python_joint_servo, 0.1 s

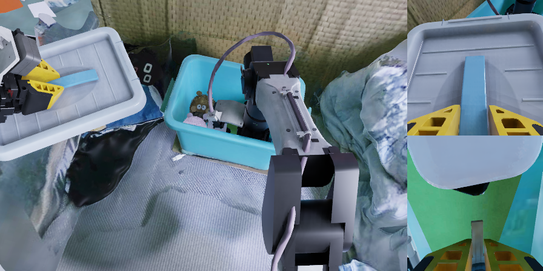R joints 14 140 117 -64 -1 -72, 472 -54 23, 6 3 -100, 100 -8 5, 8. L joints 38 111 109 -85 57 95, 379 291 262, 54 -64 -54, -80 -58 -12, 22. Camera 110 -15 704, 45 9 -89, 20 -98 0
right.servo_j([0.238, 2.442, 2.044, -1.115, -0.009, -1.251])
right.gripper.move(0.008)
left.servo_j([0.666, 1.941, 1.899, -1.481, 0.999, 1.656])
left.gripper.move(0.022)

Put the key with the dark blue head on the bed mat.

right.servo_j([0.239, 2.441, 2.047, -1.121, -0.025, -1.259])
right.gripper.move(0.003)
left.gripper.move(0.011)
